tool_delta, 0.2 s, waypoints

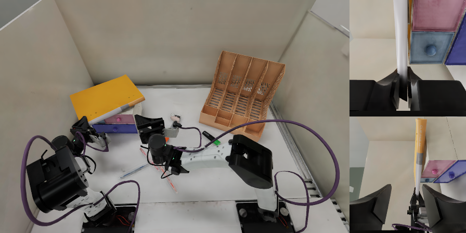R -144 571 429, -33 2 95, 3 100 -1, 56. L -402 621 477, 20 2 98, 2 100 -3, 11. Camera 795, 0 78 62, 100 0 0

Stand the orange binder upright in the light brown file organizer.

R500500500500500500499 L514474502500504493489
